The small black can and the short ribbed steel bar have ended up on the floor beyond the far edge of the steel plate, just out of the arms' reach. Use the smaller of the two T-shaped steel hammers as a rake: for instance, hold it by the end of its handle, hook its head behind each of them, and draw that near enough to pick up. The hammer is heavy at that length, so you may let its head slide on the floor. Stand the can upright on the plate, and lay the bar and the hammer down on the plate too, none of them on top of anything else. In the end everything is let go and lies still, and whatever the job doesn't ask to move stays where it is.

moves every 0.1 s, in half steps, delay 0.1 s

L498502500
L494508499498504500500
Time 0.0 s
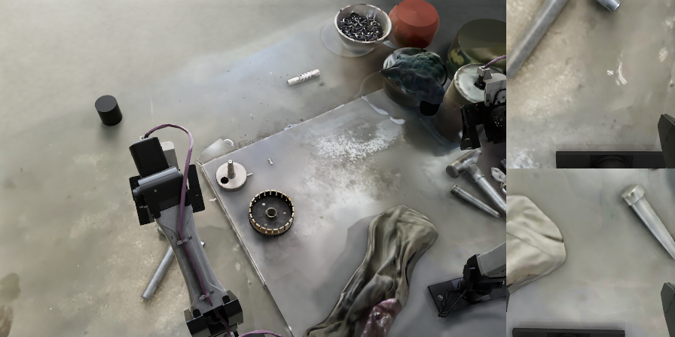C559 R641730407486589544596502526087 L459732361489590542597501525087

L488516496496508499500
L480526495494514497500
L471536494495518495500
L467544494493524493500
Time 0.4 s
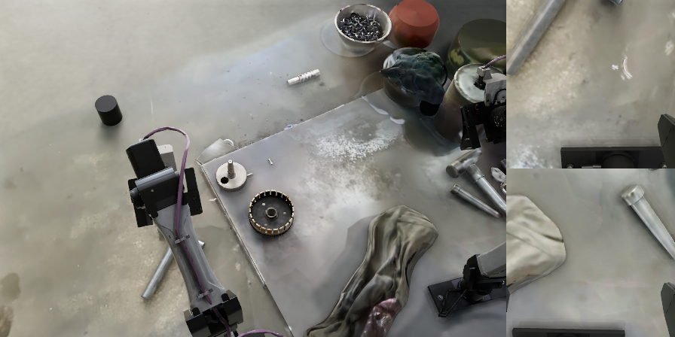C559 R641730407486589544596502526087 L457735360490592539597501523087

L465552493493530493500
L461558491495534491500
L459564487499538490500
L458568482504540486500
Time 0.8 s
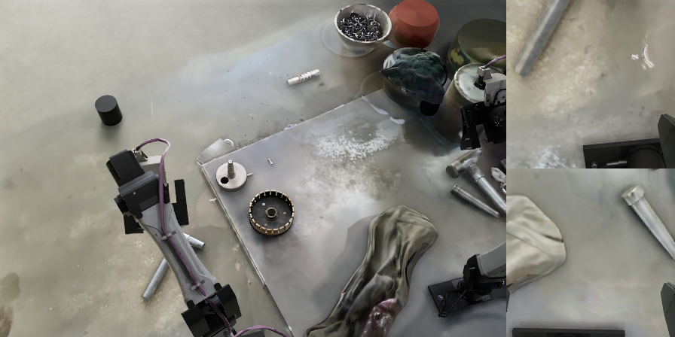C559 R641730407486589544596502526087 L450744357498594535599497513087

L460570481508542485500
L462572479512544485500
L467572478518544486500
L469572476524544487500
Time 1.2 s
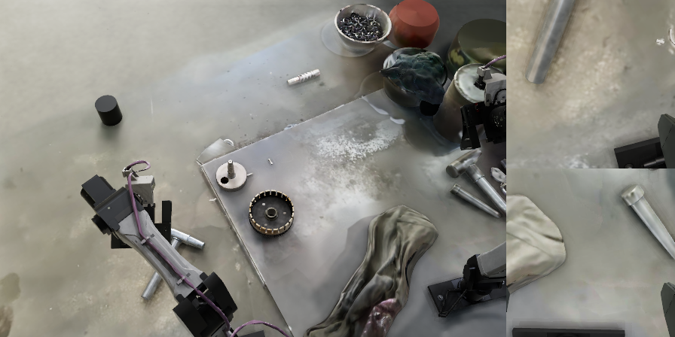C559 R641730407486589544596502526087 L443756351511593534599489499087

L471568474530542488500
L475566477534540490500
L480562479539536493500
L484558482543534495500
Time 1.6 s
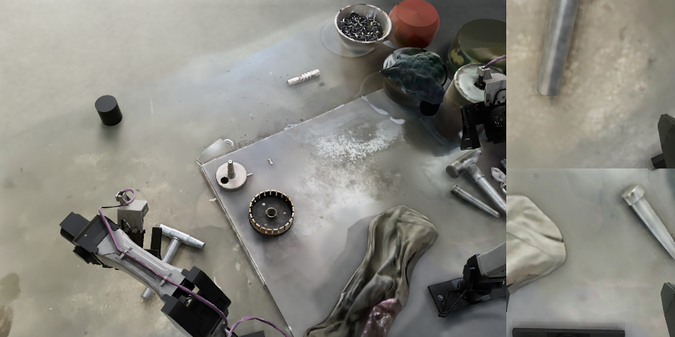C559 R641730407486589544596502526087 L438769344523589540597482483087

L488552482545530498500
L490546487546526502500
L491538491546522504500
L493532493545518508500
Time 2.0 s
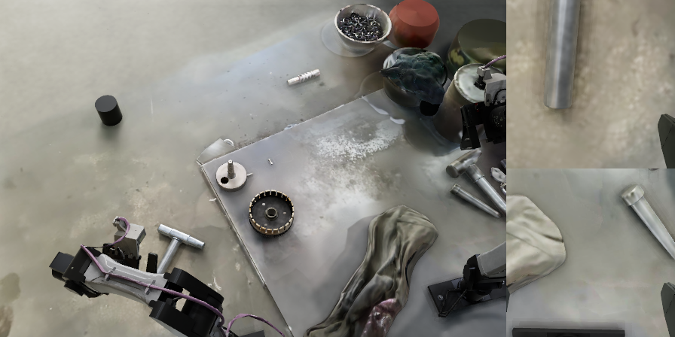C559 R641730407486589544596502526087 L436779338531580552594483470087

L492526497543514510500
L494520499539510509500
L494512501533508508500
L495508505527506508500
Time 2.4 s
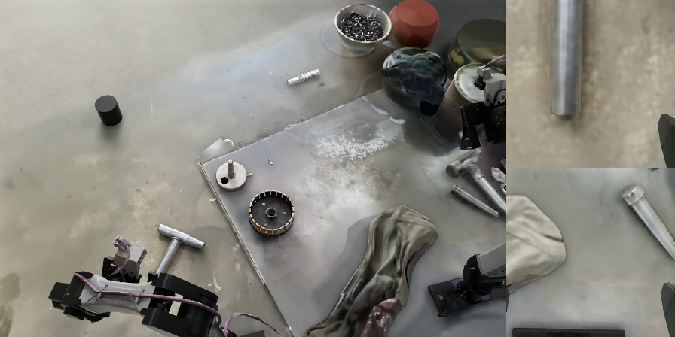C559 R641730407486589544596502526087 L435784335532571562593491463087

L495502507523504507500
L495498509518502504500
L495496509514500502500
L497496510510500501500
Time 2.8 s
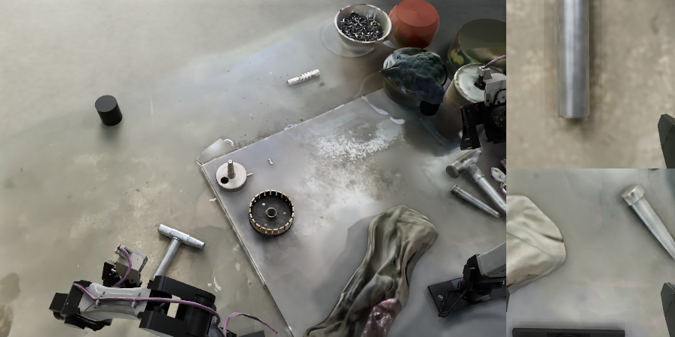C559 R641730407486589544596502526087 L435785335531568567592497461087

L497498508510498501500
L497498508508498501500
L499496508508498499500
L497494508508498499500
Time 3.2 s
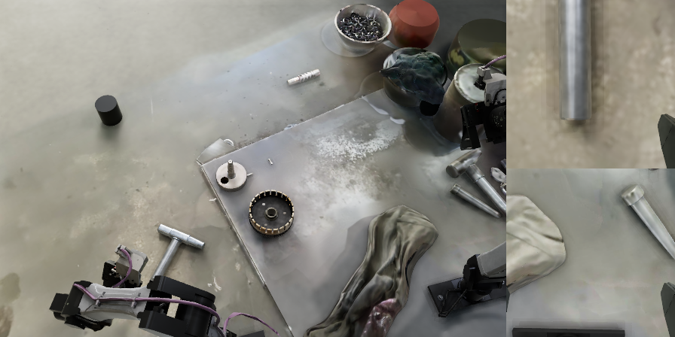C559 R641730407486589544596502526087 L434785335531567567592497460087

L497494508508498499500
L497494508508498499500
L497494508508498499500
L497494508508498499500
L497496506506498501500
L498498504
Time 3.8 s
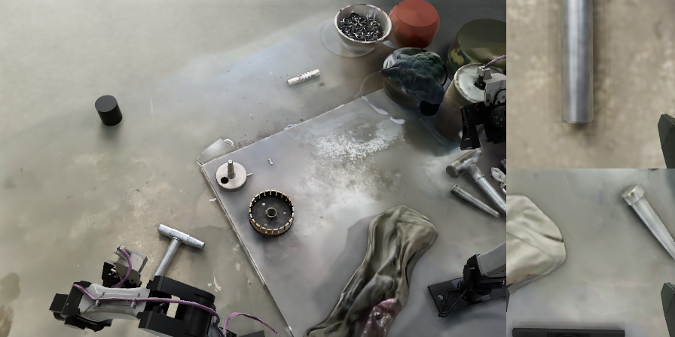C559 R641730407486589544596502526087 L434785335531566569592498461087

hold
hold
hold
L503528508510500497470
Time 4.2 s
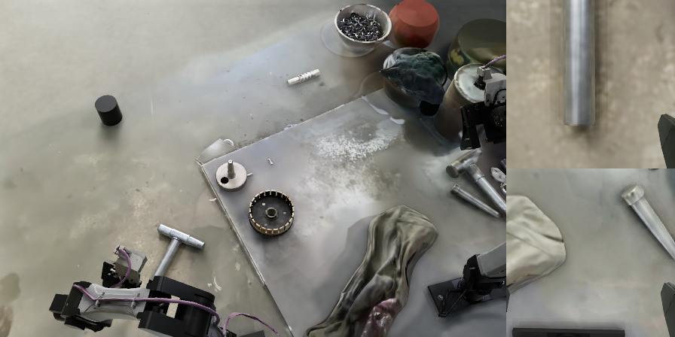C559 R641730407486589544596502526087 L434785336531565569592498461087

L506554517517500494470
L512568520520500488482
L510544515515502492500
L508532515513500494495
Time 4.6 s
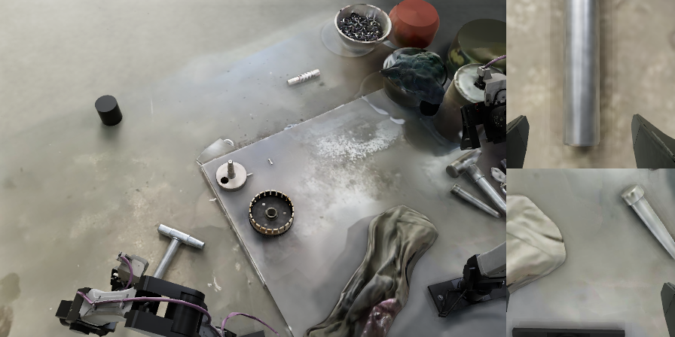C559 R641730407486589544596502526087 L435794337532559574592498461057

L502530514512500498495
L506534513511500495500
L509524509509500495500
L505518509506500497500
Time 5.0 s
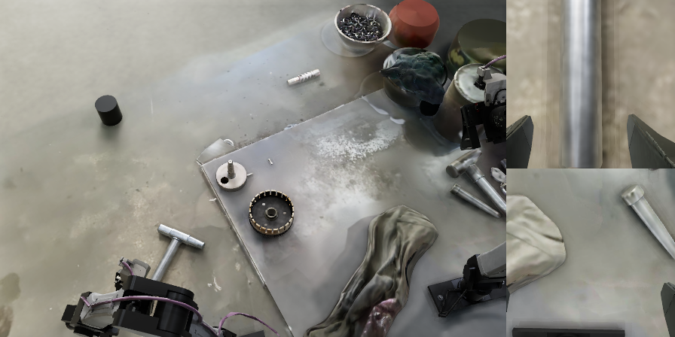C559 R641730407486589544596502526087 L435799339533555577592499461052

L503518508
L505520507
L507514505
L507512505502502496500
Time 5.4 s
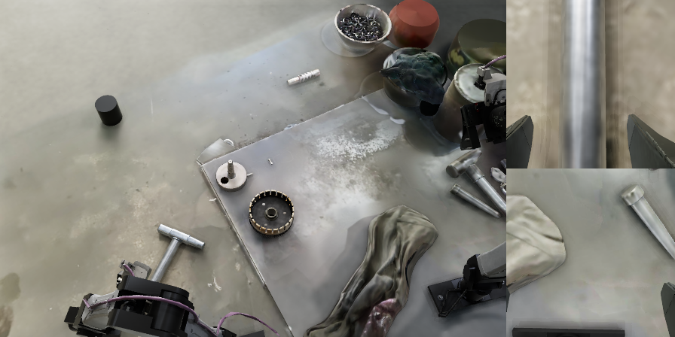C559 R641730407486589544596502526087 L435802340533553578592500461052

L507514507
L507518507
L507516507502502496500
L507510505
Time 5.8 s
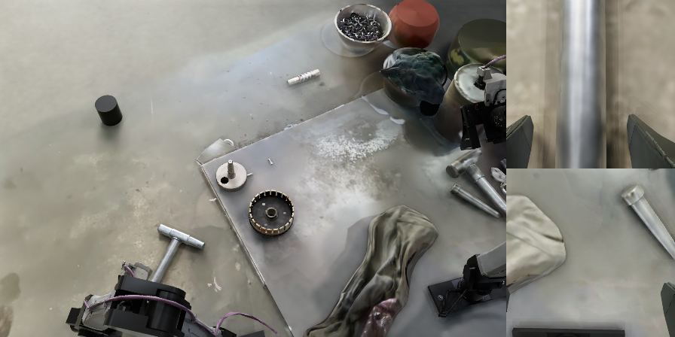C559 R641730407486589544596502526087 L436804341533552579592500462052

L506508503
L506508501
L506510501
L506510501
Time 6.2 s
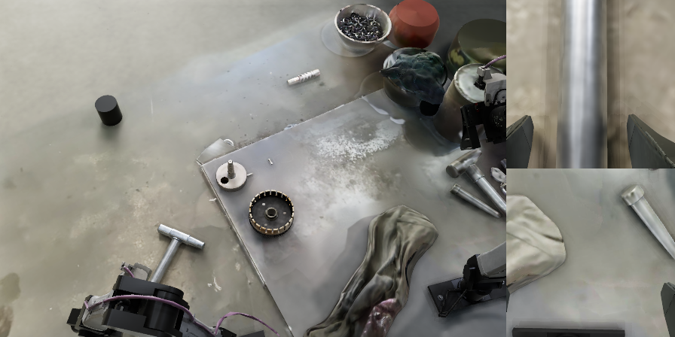C559 R641730407486589544596502526087 L436804341533550580593500462052

L506508499
L506508499
L506508499
L506510499
L506508499
L506508499
L506508499
L506510499
L506510499496502499460
L504508499496502499460
L506508497496502498465
L504508497494502499476
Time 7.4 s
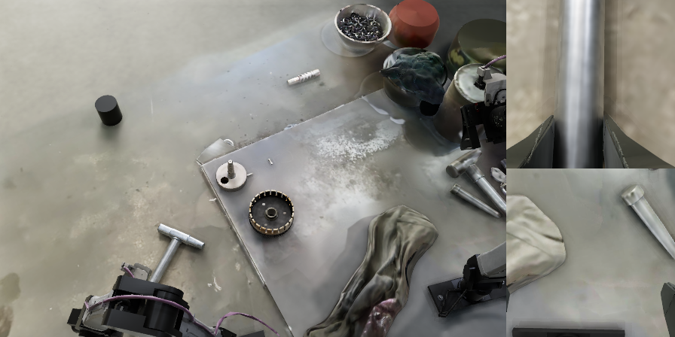C559 R641730407486589544596502526087 L436804341533549581593500462025

L504508497496502499476
L504508497496502499476
L504508497
L504508497
L504508497
L504508497
L504508497
L504508497
L504508497
L504508497
L504508497
L504508497
L504508497
L504508497
L504508497
L499498524496494498490
L493488554496484498490
L490478575495478495490
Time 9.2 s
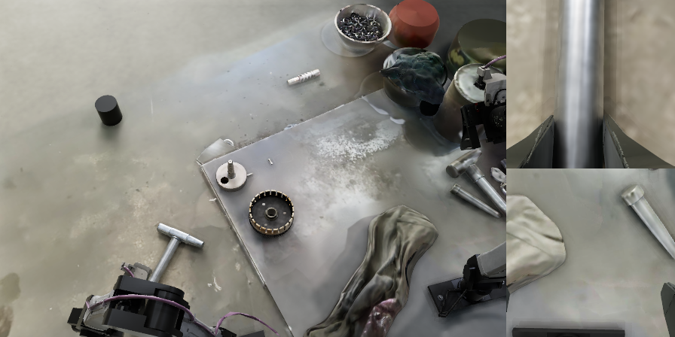C559 R641730407486589544596502526087 L436804343532549581593500463025

L500500500500500500490
L500500500500500500490
L490504501498502512490
L493504495495500509490
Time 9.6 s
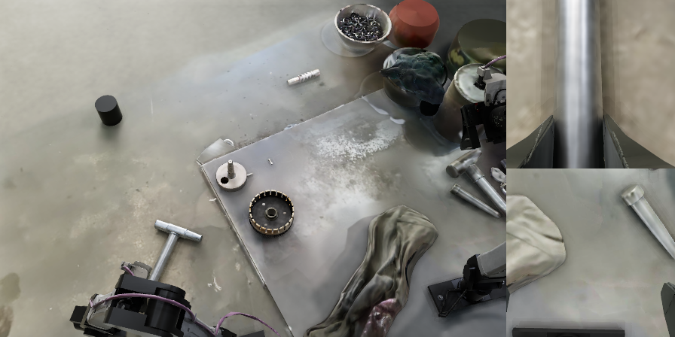C559 R641730407486589544596502526087 L436804344530545584594500466025

L495504495495502507490
L495504495495502507490
L494494499491502509490
L496484503489500509490
L494474513485498508490
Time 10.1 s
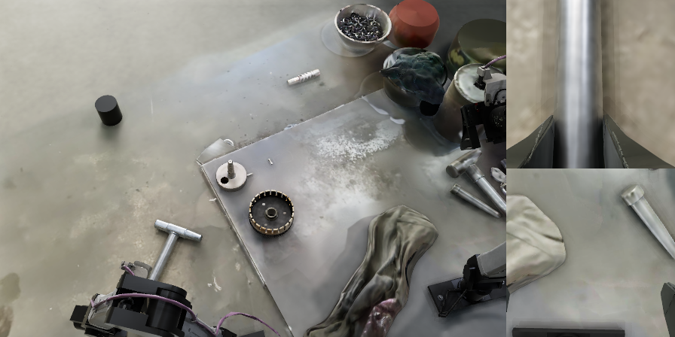C559 R641730407486589544596502526087 L436804345530546584594500467025

L493462523483496506490
L491458541489490505490
L485456555493486505490
L484456564498480500490
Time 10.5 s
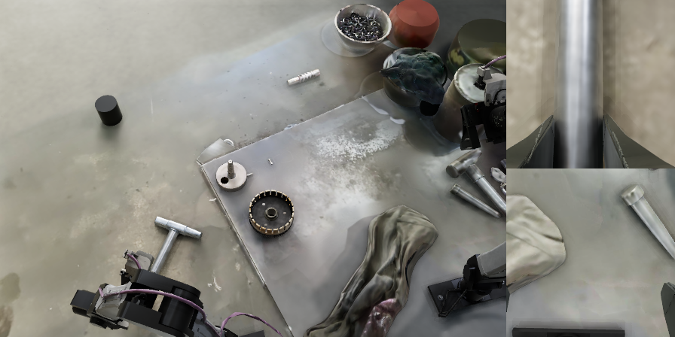C559 R641730407486589544596502526087 L435803348527555579595501467025

L485454567502478496490
L489454569505476495490
L493450570509478493490
L494448578511476493490
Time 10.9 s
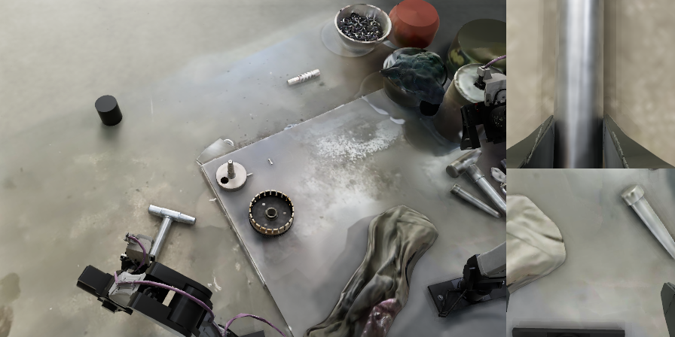C559 R641730407486589544596502526087 L432804357518558579597503476025

L495448586515476494490
L496446594517476494490
L499446599517476490490
L500450579515480490490
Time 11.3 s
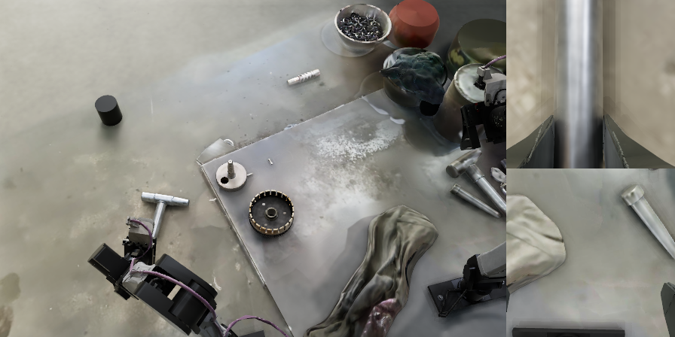C559 R641730407486589544596502526087 L431803369507557582599505487025

L504456581515482490490
L503458589517484492490
L503456603517484496490
L502456579515488496490
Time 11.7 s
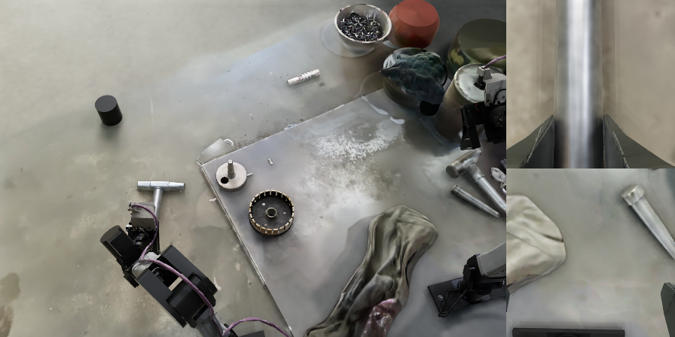C559 R641730407486589544596502526087 L432803380500555584600503498025

L497450584514488498490
L494448596516488500490
L494446612518488502490
L497444617520488503490
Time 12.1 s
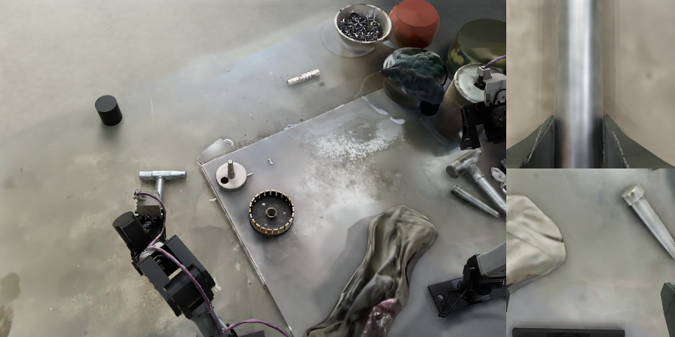C559 R641730407486589544596502526087 L434804390496554584600502504025

L499444617520486503490
L501444619518486504490
L496444592516488504490
L496444592518488504490
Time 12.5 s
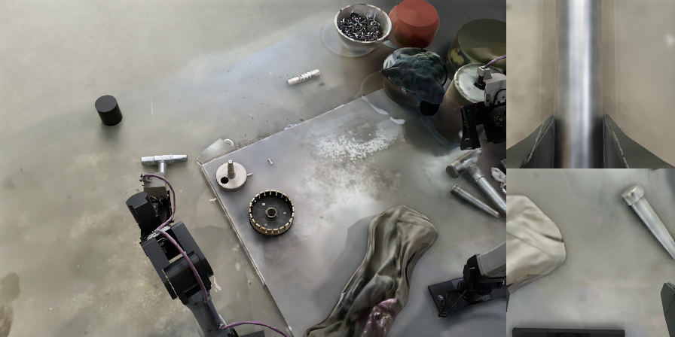C559 R641730407486589544596502526087 L436804404491552585600502509025

L495444598518488504490
L498444613519488507490
L501444619519488507490
L503444617520486505490
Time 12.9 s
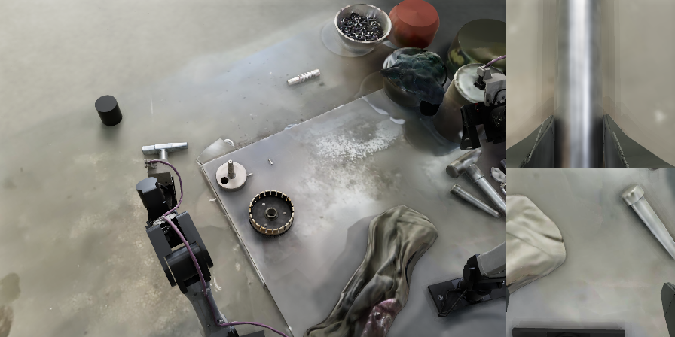C559 R641730407486589544596502526087 L437804415487551585599502514025

L503444619520486505490
L499444589518490504490
L497444588516490504490
L496444596516490504490
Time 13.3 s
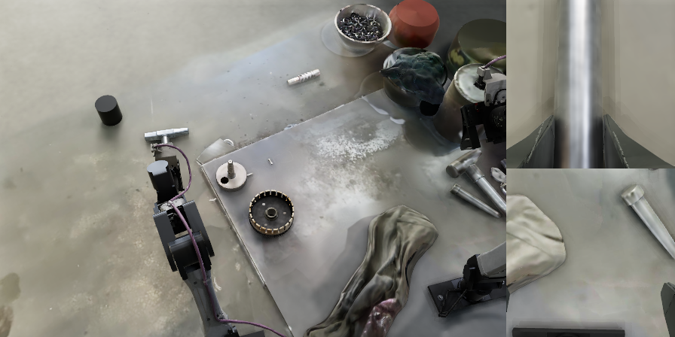C559 R641730407486589544596502526087 L439804428482549586598504519025

L499442617520490505490
L500444591518492504490
L499444589518494502490
L496442594518494502490
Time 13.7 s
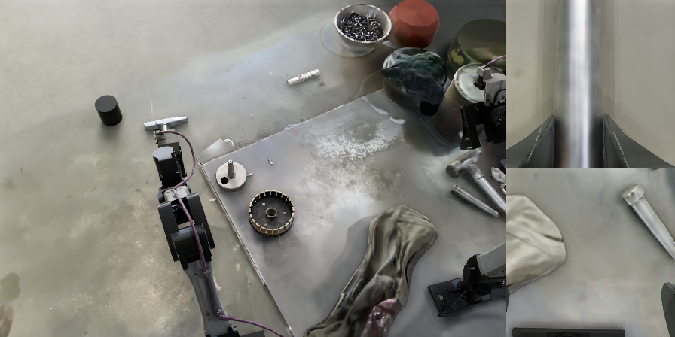C559 R641730407486589544596502526087 L439804439478547586597504522025

L496442608520494503490
L500440613520494503490
L498440613520494505490
L495440614520496505490
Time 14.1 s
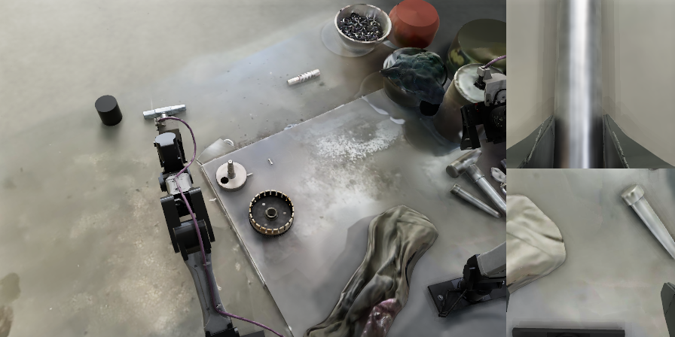C559 R641730407486589544596502526087 L437803453475545586597505525025

L499440585518496502490
L492448580520496503490
L481454584520496503490
L474460589522494505490
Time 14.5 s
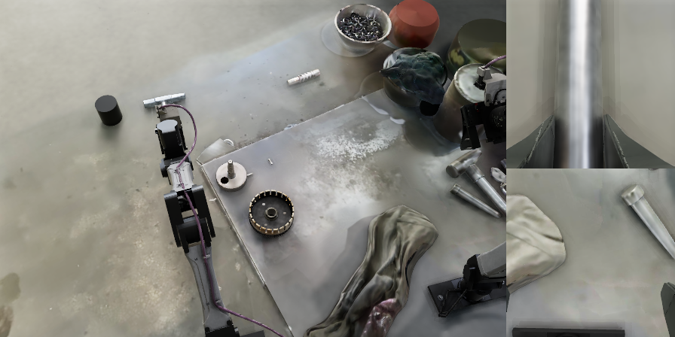C559 R641730407486589544596502526087 L436803465474542587596505526025

L481462566520494505490
L479474540518494502490
L475482525514494502490
L469490518514494502490
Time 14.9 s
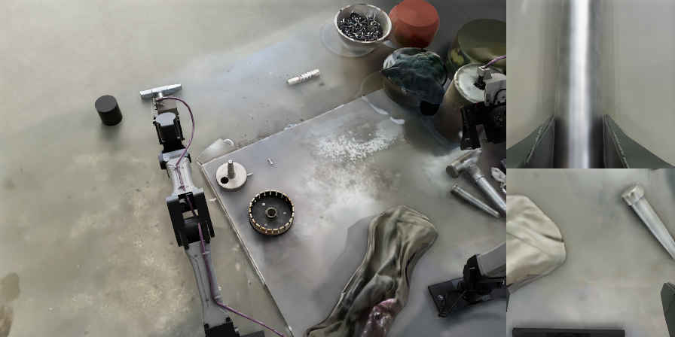C559 R641730407486589544596502526087 L433803474473536589596505528025

L470496514512496502490
L468500510510496501490
L467504506508496501490
L463508503506494501490
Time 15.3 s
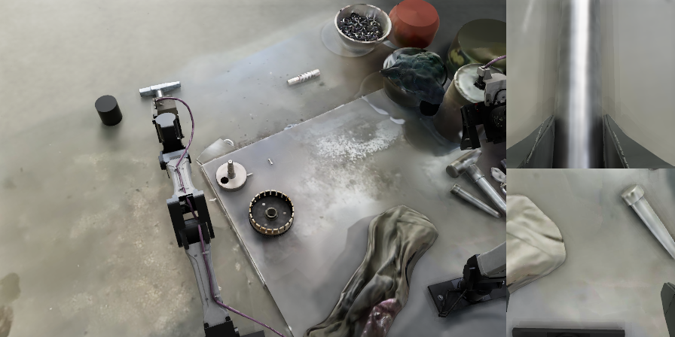C559 R641730407486589544596502526087 L432803476472532591596504528025

L462512501504494501490
L460514499504494501490
L460518495502494500490
L463518493500492500490
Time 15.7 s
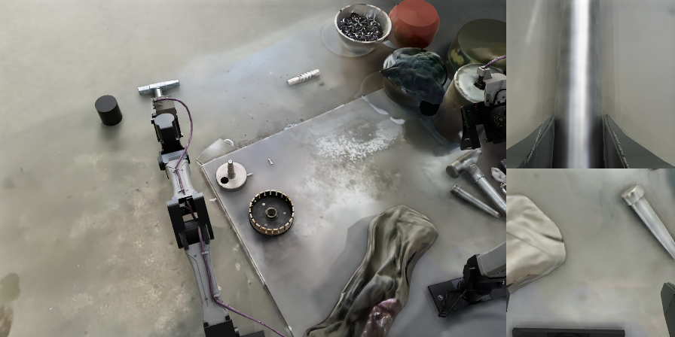C559 R641730407486589544596502526087 L431803478472529592596504528025

L465518491500492500490
L465518489500492500490
L465518489498492500490
L465518489498492500490
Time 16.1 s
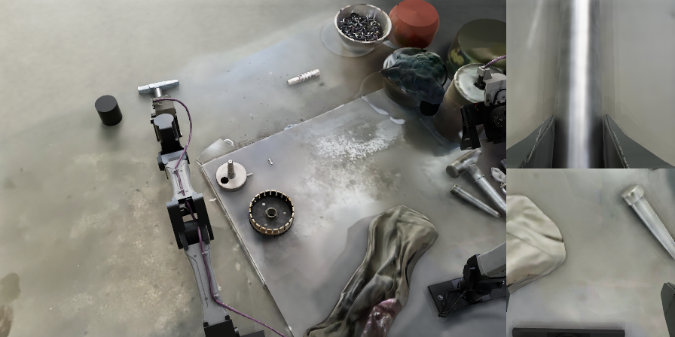C559 R641730407486589544596502526087 L430803478473528592596504528025

L465518489498492500490
L467516490498492500490
L465518487498492500490
L465518487498492500490
L467518488498492500490
L467518488498492500490
L467518488498492500490
L467518488498492500490
L440492480500488500490
L415466473502484502490
L388444463506480503490
L365422454507474505490
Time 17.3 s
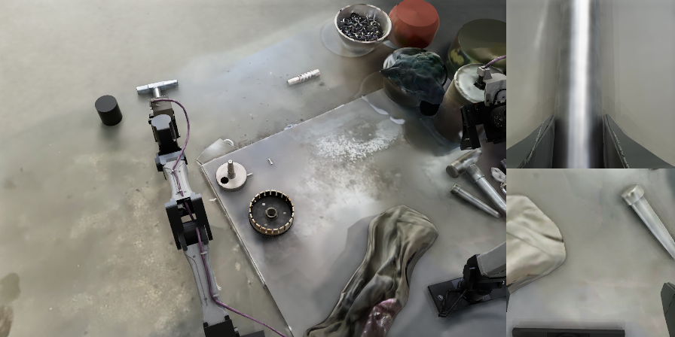C559 R641730407486589544596502526087 L428803478473527592596503527025

L382424459507474505490
L383416457507472507490
L391406458509472507490
L404402463509476507490
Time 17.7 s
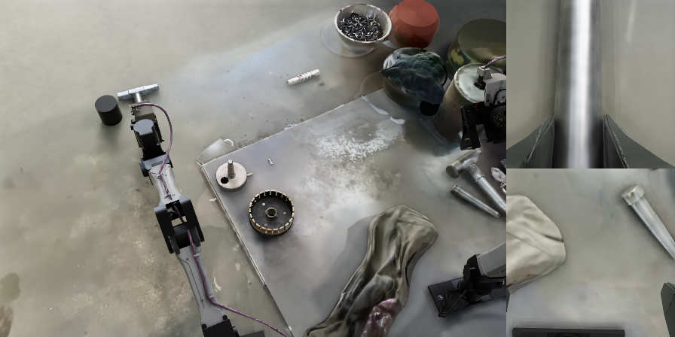C559 R641730407486589544596502526087 L414803472467528590594502534025

L402392461511476509490
L396382458513476510490
L414382467513480512490
L417376469515480512490
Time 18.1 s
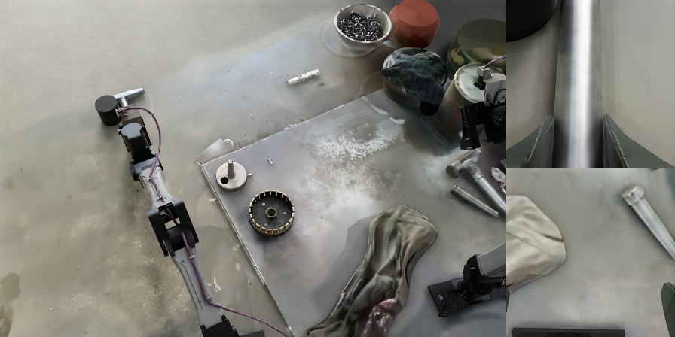C559 R641730407486589544596502526087 L404803468462529588592502539025

L442384450505480507490
L463390429494482503490
L476394418488482500490
L485398415494484503490
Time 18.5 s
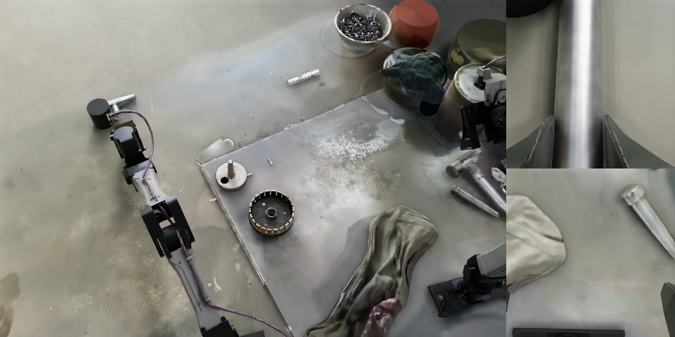C559 R641730407486589544596502526087 L401803460459536584590501543025

L495400417501488506490
L505406418503492508490
L501406446507494509490
L506408450509496511490
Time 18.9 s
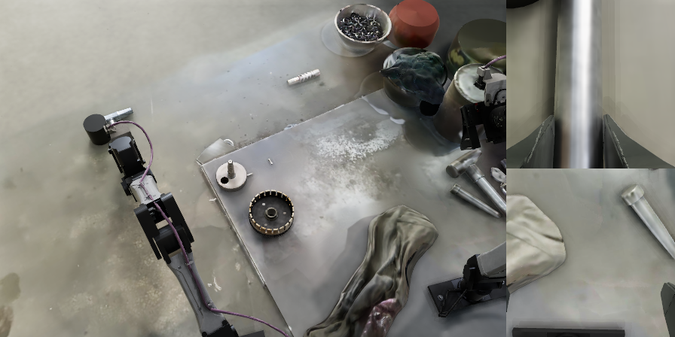C559 R641730407486589544596502526087 L402804445457544579588501547025

L513412445511498511490
L521416430511498511490
L514416453511500509490
L514420453511500509490
